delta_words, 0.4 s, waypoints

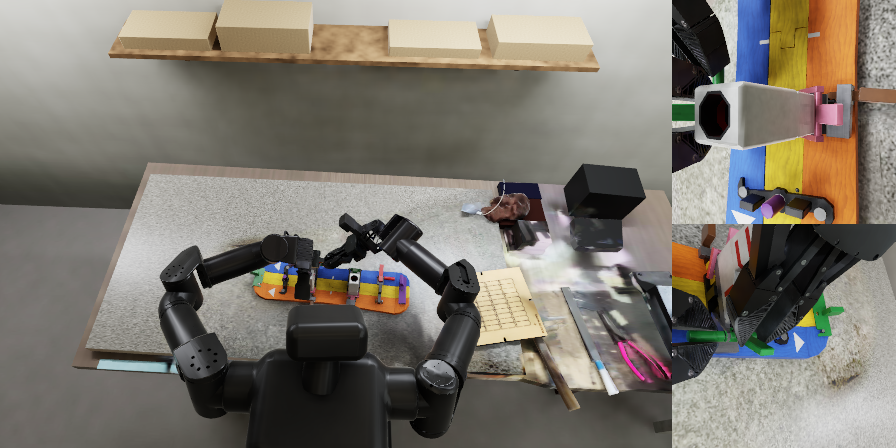R -34 1283 640, -74 66 -12, 8 26 96, 10. L -86 1271 640, 3 92 39, -100 0 9, 22. Camera 1344, 0 85 53, 100 0 0

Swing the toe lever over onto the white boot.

R right 0 tipaway 0 close 10 L right 1 up 6 away 15 tipnear 3 open 12
